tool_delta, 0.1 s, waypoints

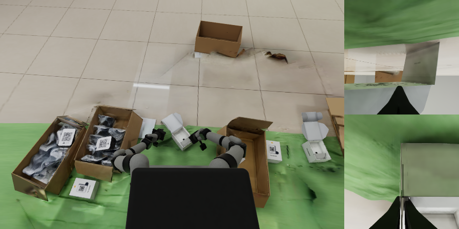R 142 1329 543, -21 93 30, -81 0 -59, 4. L -95 1324 609, 36 60 72, -90 1 44, 0. Camera 1408, -1 87 49, 100 1 0

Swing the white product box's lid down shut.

R500500500500500500496 L506488534500500500500
